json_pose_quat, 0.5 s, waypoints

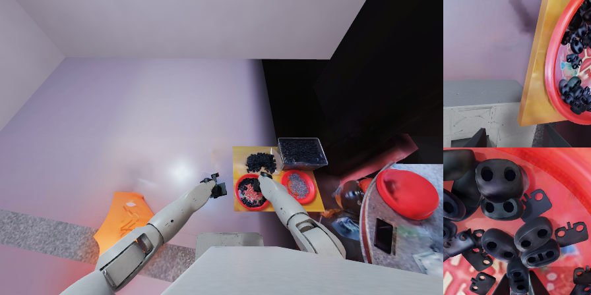R 440 -197 23, 1 -1 -100, -28 -96 1, 13. L 397 52 122, 7 -37 -93, 17 -91 38, 37. Base. Camera 161 59 1106, 49 0 -87, 0 -100 0
{"right": {"position": [0.440, -0.197, 0.023], "rotation": [0.004, 0.990, -0.144, 0.005], "gripper": 0.013}, "left": {"position": [0.397, 0.052, 0.122], "rotation": [0.191, 0.977, 0.090, 0.016], "gripper": 0.037}, "base": [0.000, 0.000, 0.000]}

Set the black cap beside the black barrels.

{"right": {"position": [0.441, -0.193, 0.057], "rotation": [0.001, 0.989, -0.147, 0.008], "gripper": 0.007}, "left": {"position": [0.398, 0.052, 0.122], "rotation": [0.192, 0.977, 0.089, 0.017], "gripper": 0.038}}
